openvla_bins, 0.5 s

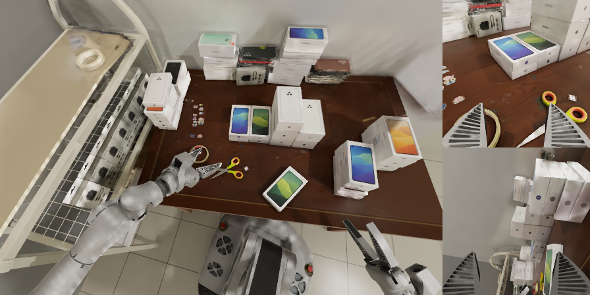R 414 234 553, -38 -86 34, 15 30 94, 119. L -48 43 747, 56 -33 76, 77 55 -32, 95. Base. Camera 756, -7 -44 -90

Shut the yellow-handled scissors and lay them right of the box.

128 128 128 128 128 128 255 144 146 124 127 152 193 254 128 128 128
